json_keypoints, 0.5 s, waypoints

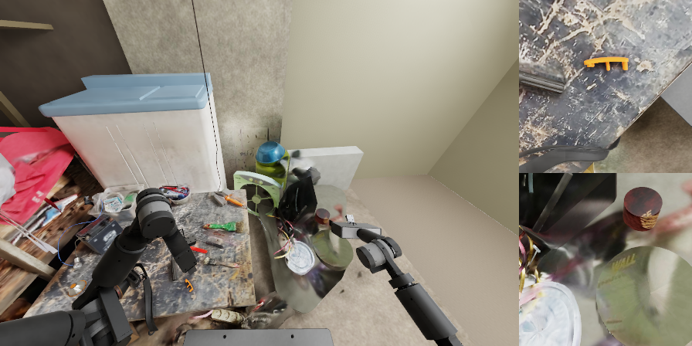R 628 -392 73, 75 1 -66, -3 -100 -4, 86. L 420 248 163, 1 0 -100, -72 -69 -1, 86. Base. Head 0 37. Camera 147 -1 754, 79 -1 -62, -1 -100 0
{"right": {"points": [537.9, -393.0, 152.7, 629.2, -339.4, 75.2, 626.2, -445.3, 71.0]}, "left": {"points": [419.2, 248.0, 283.5, 381.7, 211.6, 163.1, 458.5, 284.6, 163.8]}, "base": [0.0, 0.0, 0.000], "head": [0.000, 0.653]}

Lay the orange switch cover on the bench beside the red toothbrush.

{"right": {"points": [537.9, -393.0, 152.7, 629.2, -339.5, 75.2, 626.2, -445.4, 71.0]}, "left": {"points": [419.5, 249.1, 284.4, 382.3, 212.3, 164.1, 459.0, 285.4, 164.7]}, "base": [25.0, 0.4, -0.022]}
